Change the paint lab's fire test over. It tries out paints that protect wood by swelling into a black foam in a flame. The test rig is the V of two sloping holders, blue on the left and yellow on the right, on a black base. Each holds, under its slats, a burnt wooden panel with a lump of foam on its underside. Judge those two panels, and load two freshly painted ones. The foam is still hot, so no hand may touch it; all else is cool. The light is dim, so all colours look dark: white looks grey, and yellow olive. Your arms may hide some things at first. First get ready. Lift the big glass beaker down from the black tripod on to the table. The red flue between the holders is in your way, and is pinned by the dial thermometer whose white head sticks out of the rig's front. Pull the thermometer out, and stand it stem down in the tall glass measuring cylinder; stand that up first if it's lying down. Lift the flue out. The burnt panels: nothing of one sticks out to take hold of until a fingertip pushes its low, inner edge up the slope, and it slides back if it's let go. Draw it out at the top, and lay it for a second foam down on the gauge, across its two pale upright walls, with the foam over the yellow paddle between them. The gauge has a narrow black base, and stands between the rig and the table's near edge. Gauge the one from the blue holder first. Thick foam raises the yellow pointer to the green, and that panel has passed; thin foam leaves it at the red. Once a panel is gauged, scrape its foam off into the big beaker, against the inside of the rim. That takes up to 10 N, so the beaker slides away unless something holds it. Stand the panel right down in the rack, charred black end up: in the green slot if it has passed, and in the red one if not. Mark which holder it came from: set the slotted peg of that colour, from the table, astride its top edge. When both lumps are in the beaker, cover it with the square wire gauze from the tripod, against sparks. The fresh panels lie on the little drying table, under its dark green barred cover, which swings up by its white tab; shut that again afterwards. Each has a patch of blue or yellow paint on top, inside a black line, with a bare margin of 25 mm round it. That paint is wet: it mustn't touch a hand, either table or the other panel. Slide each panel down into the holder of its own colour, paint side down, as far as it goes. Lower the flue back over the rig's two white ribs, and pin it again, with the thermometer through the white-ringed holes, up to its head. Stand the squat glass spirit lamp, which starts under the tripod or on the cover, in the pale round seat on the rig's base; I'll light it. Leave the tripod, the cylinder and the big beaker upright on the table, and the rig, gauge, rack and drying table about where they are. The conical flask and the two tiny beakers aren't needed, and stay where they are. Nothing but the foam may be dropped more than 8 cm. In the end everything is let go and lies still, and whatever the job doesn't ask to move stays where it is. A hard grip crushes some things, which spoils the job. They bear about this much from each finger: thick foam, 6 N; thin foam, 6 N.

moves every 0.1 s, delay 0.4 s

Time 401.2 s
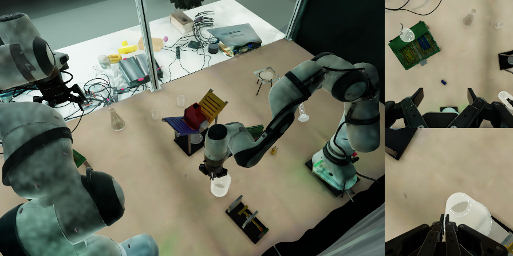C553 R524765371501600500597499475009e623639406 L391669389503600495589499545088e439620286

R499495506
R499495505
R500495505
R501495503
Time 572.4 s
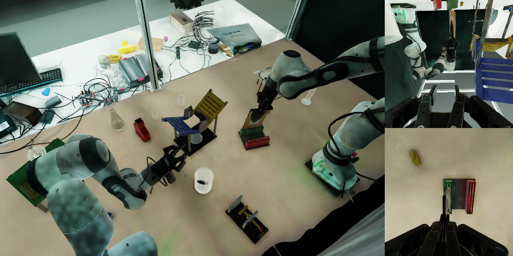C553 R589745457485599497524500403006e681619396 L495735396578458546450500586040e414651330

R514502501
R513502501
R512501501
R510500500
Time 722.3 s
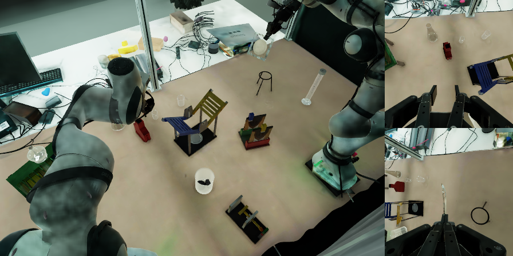C553 R602696549452587487568546557000e669631444 L448690405495596529592493540040e444619265

hold
hold
hold
hold
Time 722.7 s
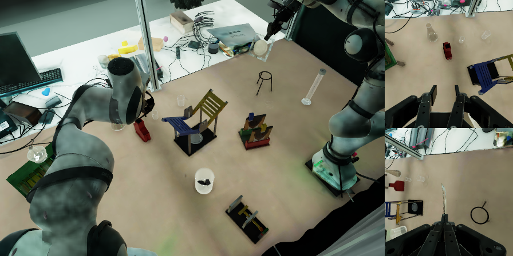C553 R603696548453587487568546558000e669631444 L448690405495596529592493540040e444619265

hold
hold
hold
R492496488500499499499
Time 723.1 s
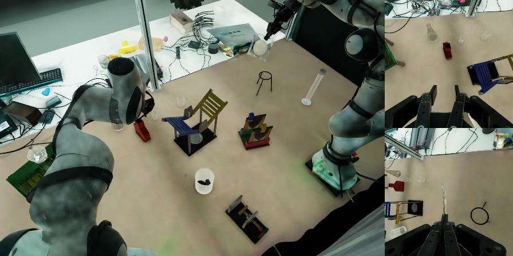C553 R603696548452587487567545558000e669630443 L448690405495596529592493540040e444619265

R485493476501497498499
R483491472501497498499
R482491464501498498499
R482492460500498499499
R481494455
R486496466
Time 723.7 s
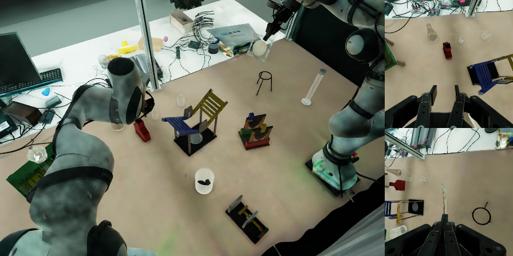C553 R600695545453587487566545560000e669630441 L448690405495596529592493540040e444619265

R484496465499501502499
R482494463498501504499
R478493457498501505499
R481493465498501504499
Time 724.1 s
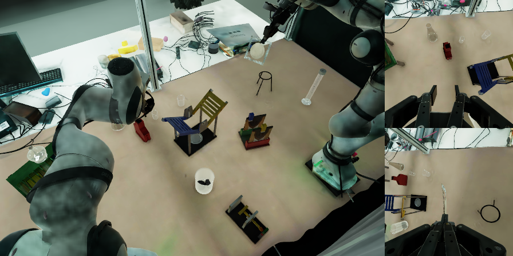C553 R595693535455588485564543563000e668626434 L448690405495596529592493540040e444619265

R480492463499500504499
R479491461499500505499
R476491457498500506499
R480491465499500505499
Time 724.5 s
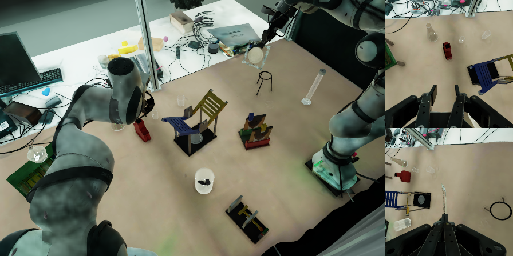C553 R591693525455588484563544564000e668623426 L448690405495596529591493540040e444619265

R480491464499500505499
R478490462499500505499
R475489458498500506499
R479489466499500505499
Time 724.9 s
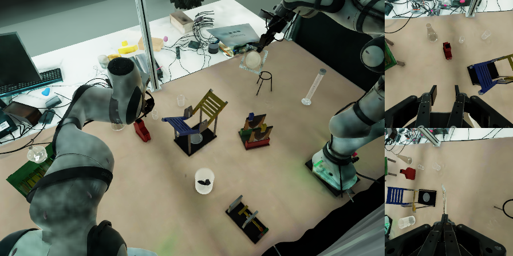C553 R586692514454587482561546565000e667621419 L448690405495596529591493540040e444619265

R479489465499500505499
R478488463499500505499
R475487458498500506499
R479488466498500505499
